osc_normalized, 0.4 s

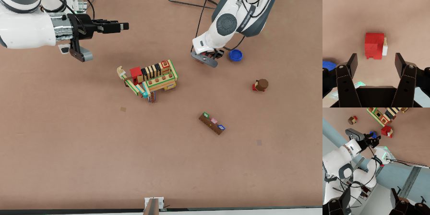R 383 -102 443, -41 80 -43, -59 -60 -54, 71. L 294 256 132, -30 1 -95, -43 -89 13, 64. Camera 885 16 1050, -32 2 -95, 1 100 2

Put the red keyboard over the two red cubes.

[0.000, 0.005, 0.000, 0.002, -0.002, 0.002, -0.60, -0.029, 0.013, -0.100, 0.011, -0.004, -0.017, -0.45]
